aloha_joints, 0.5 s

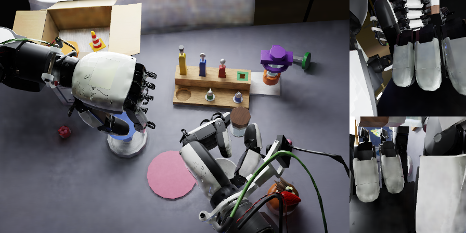R joints -47 -81 40 -133 -63 -33, 429 -71 129, 73 -38 -57, -48 -88 -3, 26, tips 40 97 67, 43 45 73, 22 73 5, 37 71 -9, 48 71 -25. L joints 21 -75 108 86 -90 -8, 414 112 147, -72 -17 -68, -5 -95 30, 14, tips 45 -91 68, 44 -51 70, 22 -72 11, 34 -72 -3, 47 -70 -18. Camera 136 -7 712, 47 7 -88, 1 -100 -8
[0.362, -1.310, 1.885, 1.493, -1.574, -0.144, 0.15, 0.045, -0.091, 0.068, 0.044, -0.051, 0.070, 0.022, -0.072, 0.011, 0.034, -0.072, -0.003, 0.047, -0.070, -0.018, -0.815, -1.412, 0.706, -2.316, -1.091, -0.581, 0.28, 0.040, 0.097, 0.067, 0.043, 0.045, 0.073, 0.022, 0.073, 0.005, 0.037, 0.071, -0.009, 0.048, 0.071, -0.025]

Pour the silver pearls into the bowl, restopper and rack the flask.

[0.029, -1.383, 1.802, 1.801, -1.511, -0.441, 0.37, 0.045, -0.096, 0.069, 0.044, -0.046, 0.072, 0.022, -0.072, 0.011, 0.034, -0.072, -0.003, 0.047, -0.070, -0.018, -0.869, -1.574, 0.773, -2.468, -1.042, -0.675, 0.19, 0.040, 0.097, 0.067, 0.043, 0.045, 0.073, 0.022, 0.073, 0.005, 0.037, 0.071, -0.009, 0.048, 0.071, -0.025]
